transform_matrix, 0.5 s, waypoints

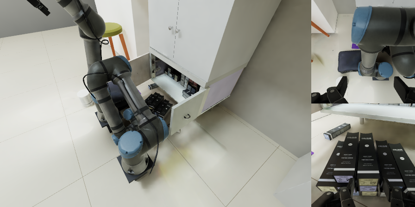R 319 135 95, 75 34 -57, 41 -91 0, 57. L -70 357 790, 50 0 -87, 0 -100 0, 87. Camera -76 -530 938, 39 58 -71, 83 -56 0
right matrix: 0.520 0.413 0.748 0.319 0.236 -0.911 0.339 0.135 0.821 0.000 -0.571 0.095; gripper: 0.057
left matrix: 0.868 0.001 0.496 -0.070 0.000 -1.000 0.001 0.357 0.496 -0.001 -0.868 0.790; gripper: 0.087

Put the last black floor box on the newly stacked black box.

right matrix: 0.520 0.413 0.748 0.328 0.236 -0.911 0.338 0.139 0.821 0.001 -0.571 0.082
left matrix: 0.868 0.001 0.496 -0.071 0.000 -1.000 0.002 0.357 0.496 -0.002 -0.868 0.791
